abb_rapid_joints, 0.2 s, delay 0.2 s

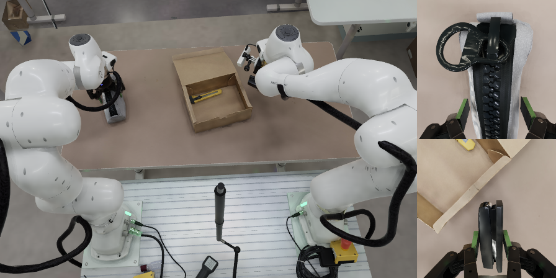R joints 17 -13 7 -143 1 141 -37, 448 -209 118, 16 6 -98, 88 -45 12, 36. L joints -4 -3 5 -141 1 138 -13, 473 417 38, -1 0 -100, 28 -96 0, 81. Camera -272 22 1138, 43 -1 -90, -5 -100 -2
T_ROB_R: MoveAbsJ [17.4,-13.0,7.1,-143.1,0.6,140.9,-37.0], vmax, fine, tool0;
T_ROB_R: g_MoveTo 35.8;
T_ROB_L: MoveAbsJ [-3.7,-2.8,4.9,-140.7,0.8,138.3,-12.9], vmax, fine, tool0;
T_ROB_L: g_MoveTo 81.4;

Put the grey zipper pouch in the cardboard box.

T_ROB_R: MoveAbsJ [23.5,-8.8,11.1,-138.3,-5.4,145.9,-52.7], vmax, fine, tool0;
T_ROB_R: g_MoveTo 0.1;
T_ROB_L: MoveAbsJ [-3.7,-2.5,4.9,-140.7,0.8,138.8,-12.9], vmax, fine, tool0;
